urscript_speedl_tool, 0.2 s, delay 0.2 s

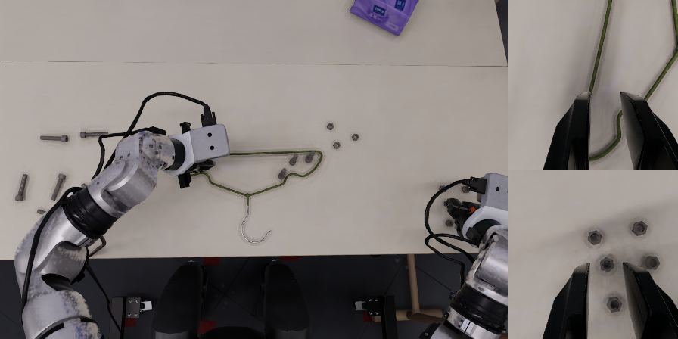R 410 675 115, 12 82 56, 98 1 -22, 25. L -49 655 194, 50 84 22, 24 11 -97, 22. Camera 719, 5 97 25, 100 -5 0

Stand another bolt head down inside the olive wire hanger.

speedl(in_tool([0.000, 0.000, 0.000, 0.00, 0.00, 0.00]), a=5) # right
rq_move(178) # right
speedl(in_tool([-0.114, -0.048, -0.029, 0.02, -0.49, 0.16]), a=5) # left
rq_move(186) # left
